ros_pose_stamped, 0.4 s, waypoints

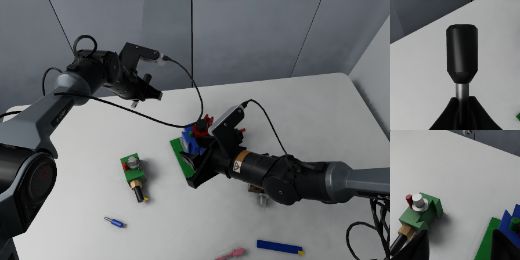R 307 12 184, 62 62 -48, 66 -74 -10, 46. L 505 129 166, 45 -20 -87, -46 -89 -4, 9. Camera 10 48 710, 55 -8 -83, -14 -99 0
right_pose: {position: {x: 0.3066, y: 0.0123, z: 0.1843}, orientation: {x: -0.814, y: -0.282, z: -0.457, w: 0.221}}
right_gripper: {position: 0.0462}
left_pose: {position: {x: 0.5049, y: 0.1292, z: 0.1659}, orientation: {x: 0.939, y: -0.234, z: 0.248, w: 0.043}}
left_gripper: {position: 0.0088}

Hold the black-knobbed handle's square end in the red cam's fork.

right_pose: {position: {x: 0.3190, y: -0.0354, z: 0.1858}, orientation: {x: -0.871, y: -0.198, z: -0.397, w: 0.212}}
right_gripper: {position: 0.0470}
left_pose: {position: {x: 0.4806, y: 0.0835, z: 0.2188}, orientation: {x: 0.902, y: -0.305, z: 0.301, w: 0.049}}
left_gripper: {position: 0.0000}
